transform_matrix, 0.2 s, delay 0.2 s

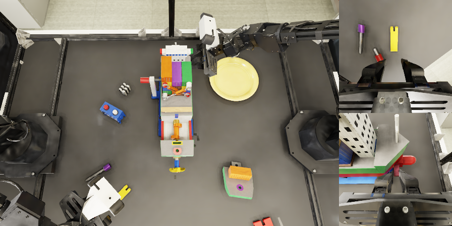R 261 -51 76, 0 77 -63, 100 -1 -1, 13. L -195 200 63, 13 -12 -98, -70 -71 0, 38. Camera -119 9 684, 32 0 -95, -1 -100 -1
right matrix: 0.014 1.000 -0.005 0.261 0.634 -0.005 0.773 -0.051 0.773 -0.014 -0.634 0.076; gripper: 0.013
left matrix: 0.700 -0.704 0.125 -0.195 -0.693 -0.711 -0.124 0.200 0.176 0.000 -0.984 0.063; gripper: 0.038

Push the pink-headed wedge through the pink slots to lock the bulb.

right matrix: 0.011 1.000 -0.005 0.261 0.635 -0.003 0.772 -0.051 0.772 -0.012 -0.635 0.076; gripper: 0.025
left matrix: 0.700 -0.703 0.126 -0.195 -0.693 -0.711 -0.122 0.200 0.175 -0.002 -0.985 0.063
